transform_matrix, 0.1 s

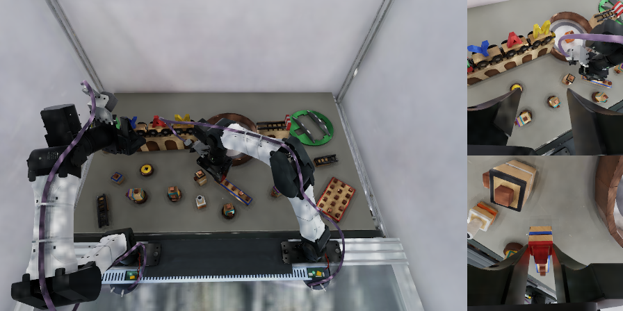R 260 5 72, -1 17 -99, 81 -58 -10, 31. L 264 253 317, 76 -46 -46, -42 -89 18, 67. Camera -184 -23 902, 54 -2 -84, -2 -100 2
right matrix: 0.590 0.807 -0.005 0.260 0.796 -0.581 0.170 0.005 0.134 -0.105 -0.985 0.072; gripper: 0.031
left matrix: 0.495 -0.425 0.758 0.264 -0.060 -0.887 -0.457 0.253 0.867 0.180 -0.465 0.317; gripper: 0.067

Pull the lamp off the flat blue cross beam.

right matrix: 0.569 0.818 0.086 0.274 0.625 -0.498 0.601 0.034 0.535 -0.288 -0.794 0.179; gripper: 0.018
left matrix: 0.266 -0.778 0.569 0.248 -0.076 -0.605 -0.793 0.174 0.961 0.168 -0.220 0.355; gripper: 0.048
